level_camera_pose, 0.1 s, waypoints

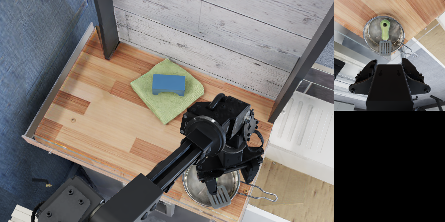R 96 667 145, 9 94 -34, 96 2 29, 49. Camera 770, 0 93 36, 100 0 0
R524667286509594466596502529049

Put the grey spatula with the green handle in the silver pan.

R524666287510594468596500529049
